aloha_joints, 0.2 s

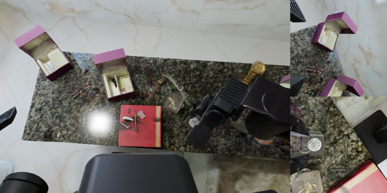R joints 50 -110 -48 -147 -3 16 75, 272 -199 75, 0 0 -100, 56 83 0, 37. L joints 26 25 74 -152 9 73 -86, 271 432 184, 75 -33 -58, -41 -91 -2, 103. Camera 143 -13 742, 29 2 -96, 7 -100 0
[0.449, 0.439, 1.298, -2.660, 0.150, 1.269, -1.506, 1.00, 0.877, -1.912, -0.838, -2.568, -0.055, 0.273, 1.315, 0.36]

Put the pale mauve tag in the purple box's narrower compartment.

[0.449, 0.439, 1.298, -2.660, 0.150, 1.269, -1.506, 1.00, 0.858, -1.863, -0.856, -2.513, -0.051, 0.092, 1.365, 0.36]
